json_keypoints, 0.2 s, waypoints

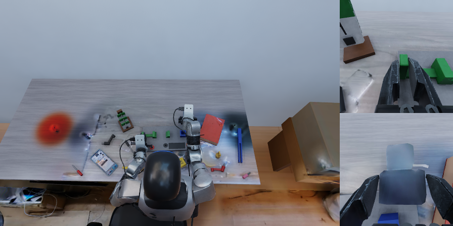R 422 -101 78, 64 -2 -77, -5 -100 -1, 67. L 329 154 50, 96 5 -27, 5 -100 0, 11. Camera -99 -28 1049, 50 3 -87, 2 -100 -2
{"right": {"points": [345.9, -97.6, 170.1, 424.4, -57.1, 78.0, 420.0, -143.9, 77.2]}, "left": {"points": [213.4, 148.5, 81.9, 329.6, 138.5, 49.6, 328.1, 169.4, 49.5]}}

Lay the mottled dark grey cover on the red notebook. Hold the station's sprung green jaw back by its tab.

{"right": {"points": [359.2, -149.7, 180.7, 439.0, -135.8, 89.1, 431.0, -181.9, 87.1]}, "left": {"points": [213.4, 148.6, 81.9, 329.3, 144.0, 49.6, 328.4, 163.9, 49.5]}}
